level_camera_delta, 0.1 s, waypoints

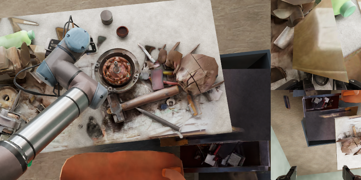R 496 843 74, 3 88 48, -100 0 6, 88. L -268 1261 373, -30 95 6, 22 1 98, 36. Camera 1276, 0 98 20, 100 0 0

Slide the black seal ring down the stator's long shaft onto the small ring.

R500500500500500500501 L500501500500500500464
